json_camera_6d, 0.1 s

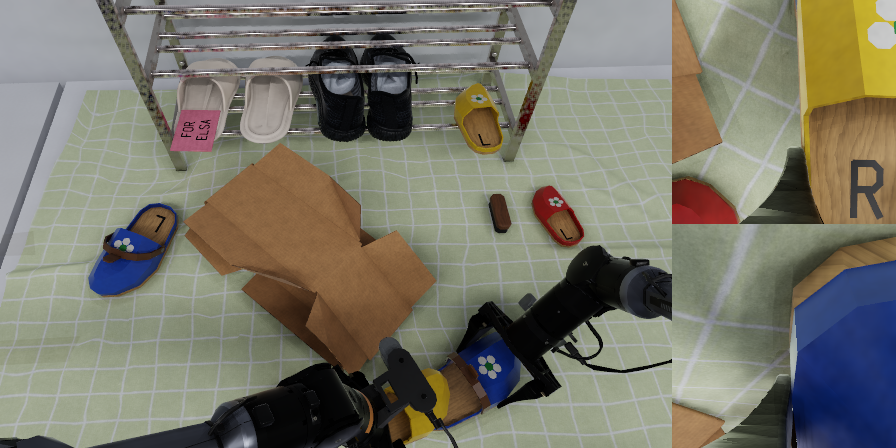R 220 220 753, -53 69 49, 50 72 -48, 87. L 52 261 659, 29 42 86, 47 72 -51, 66. Camera 777, 0 -54 -84
{"right": {"position": [0.220, 0.220, 0.753], "rotation": [0.688, 0.015, 0.726, 0.496, 0.721, -0.485], "gripper": 0.087}, "left": {"position": [0.052, 0.261, 0.659], "rotation": [0.833, -0.553, -0.011, 0.471, 0.720, -0.510], "gripper": 0.066}}

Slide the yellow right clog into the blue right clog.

{"right": {"position": [0.222, 0.220, 0.758], "rotation": [0.698, 0.021, 0.716, 0.486, 0.720, -0.495], "gripper": 0.046}, "left": {"position": [0.054, 0.261, 0.661], "rotation": [0.833, -0.553, -0.015, 0.470, 0.721, -0.510], "gripper": 0.025}}
